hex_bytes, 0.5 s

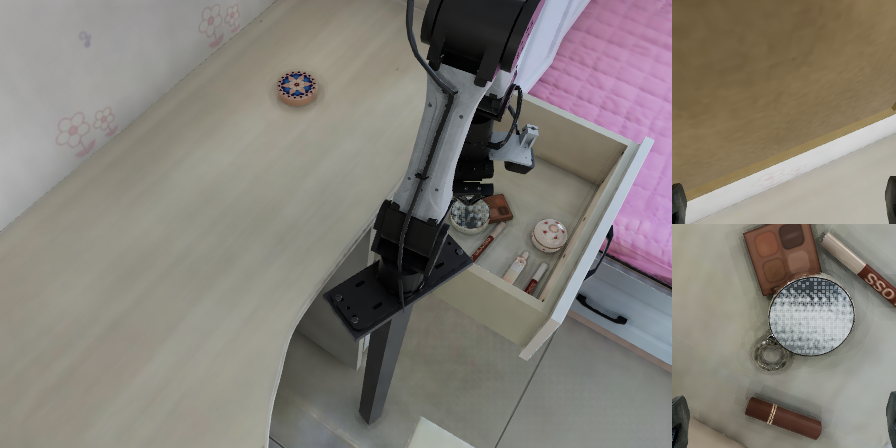R 234 786 591, 15 98 10, -6 11 -99, 98. L -529 401 266, -48 53 70, 83 1 56, 98. Camera 946, 0 85 53, 100 0 0

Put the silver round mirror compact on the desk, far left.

7F582F99E7FE7F77FE009800800800800800800000
